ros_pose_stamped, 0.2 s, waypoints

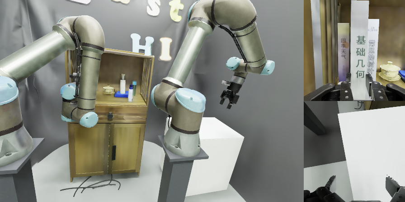R 314 -770 91, 3 22 -98, 99 -17 -1, 88. L 571 190 120, 100 1 -9, 1 -100 0, 29. Camera -462 -28 344, 92 -26 -28, -23 -97 12
right_pose: {position: {x: 0.3139, y: -0.7696, z: 0.0905}, orientation: {x: -0.761, y: -0.639, z: -0.083, w: 0.074}}
right_gripper: {position: 0.0876}
left_pose: {position: {x: 0.5708, y: 0.1896, z: 0.1201}, orientation: {x: -0.738, y: -0.004, z: -0.675, w: 0.002}}
left_gripper: {position: 0.0292}

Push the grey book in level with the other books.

right_pose: {position: {x: 0.3138, y: -0.7696, z: 0.0904}, orientation: {x: -0.761, y: -0.639, z: -0.084, w: 0.074}}
left_pose: {position: {x: 0.5677, y: 0.1892, z: 0.1085}, orientation: {x: -0.771, y: -0.005, z: -0.637, w: 0.002}}
left_gripper: {position: 0.0084}
